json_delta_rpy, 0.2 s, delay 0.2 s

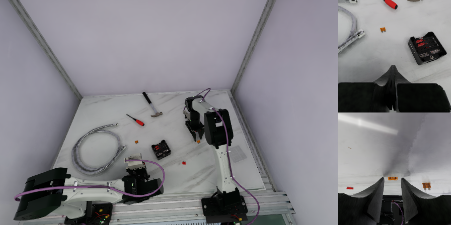R 358 -242 15, -24 -7 -97, 27 -96 0, 34. L 193 74 93, 95 7 -29, 10 -99 7, 0. Camera -91 -61 842, 62 -2 -78, -5 -100 -1

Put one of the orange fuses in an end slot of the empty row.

{"right": {"position": {"x": -0.9, "y": -0.2, "z": -3.1}, "rotation": {"roll": -0.2, "pitch": 0.5, "yaw": 0.0}, "grip": 0.41}}
